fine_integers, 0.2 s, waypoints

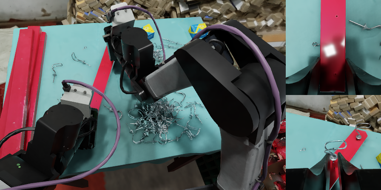R 489 -17 75, 94 30 -13, 31 -95 1, 12. L 242 78 23, 73 -27 -62, -35 -94 0, 39. Camera 51 -3 549, 43 -14 -89, -17 -98 7
48880,-1701,7510,-21964,-3564,-19298,1182,24204,7833,2307,26566,-4831,12781,3868

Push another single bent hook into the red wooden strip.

48811,-1815,8030,-21686,-3487,-19550,0,24204,7836,2308,26554,-4802,12795,3426
